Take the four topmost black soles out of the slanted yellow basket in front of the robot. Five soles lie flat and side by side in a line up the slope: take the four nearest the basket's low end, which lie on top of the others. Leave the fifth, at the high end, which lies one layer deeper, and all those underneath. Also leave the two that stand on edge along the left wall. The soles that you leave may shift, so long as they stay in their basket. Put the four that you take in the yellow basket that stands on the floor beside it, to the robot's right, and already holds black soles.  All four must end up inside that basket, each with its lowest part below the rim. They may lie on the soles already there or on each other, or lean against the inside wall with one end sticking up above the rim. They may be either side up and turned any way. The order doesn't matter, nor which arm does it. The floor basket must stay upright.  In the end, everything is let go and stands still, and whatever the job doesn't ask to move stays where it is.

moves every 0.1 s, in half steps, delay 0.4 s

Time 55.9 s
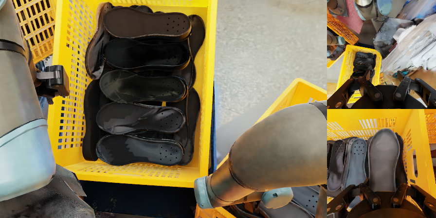C551 R578770380525597493438511422083 L446606344478588541403485481087

R482420509
R482402509
R488402504
R494424504
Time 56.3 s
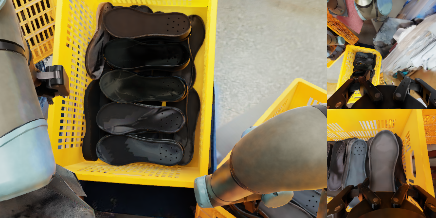C551 R578767379525597493438510422088 L446606344478588541403485481087

R497448503
R499478504
R499488502
hold
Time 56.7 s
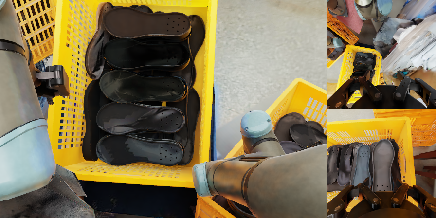C551 R576751380525597493438511422088 L446606344478588541403485481087

hold
hold
hold
hold
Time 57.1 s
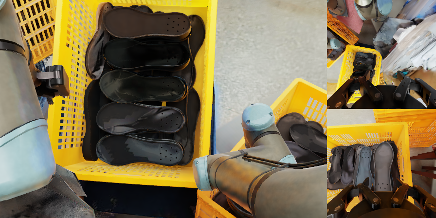C551 R576747380525597493438511422088 L446606344478588541403485481087

hold
hold
hold
hold
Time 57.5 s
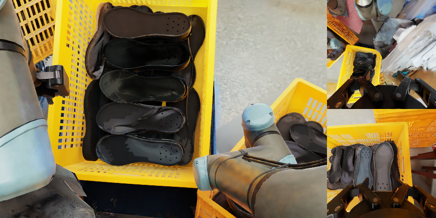C551 R575747380525597493438511422088 L446606344478588541403485481087

hold
hold
hold
hold
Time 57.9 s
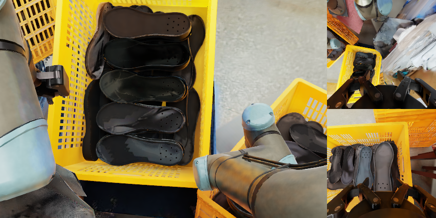C551 R575746381525597493438511422088 L446606344478588541403485481087

done
